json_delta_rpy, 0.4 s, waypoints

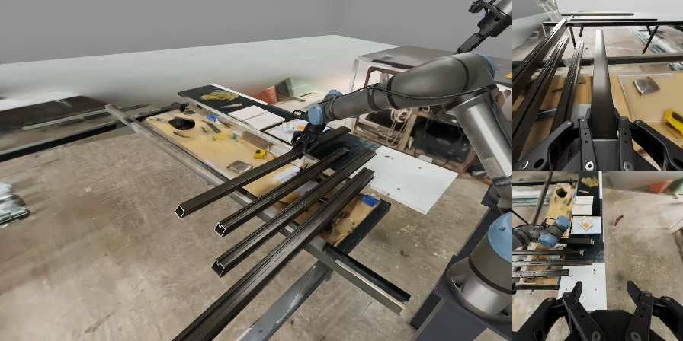R 368 -308 500, 48 2 -88, 1 -100 -1, 88. L 715 128 120, 6 73 -68, 100 -6 2, 45. Camera 125 914 711, 60 -56 -57, -68 -73 0

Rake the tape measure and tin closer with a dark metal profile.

{"right": {"position": {"x": 0.0, "y": 0.0, "z": 0.1}}, "left": {"position": {"x": 0.1, "y": 1.1, "z": -18.7}, "rotation": {"roll": 0.0, "pitch": 1.4, "yaw": 2.0}, "grip": 0.05}}
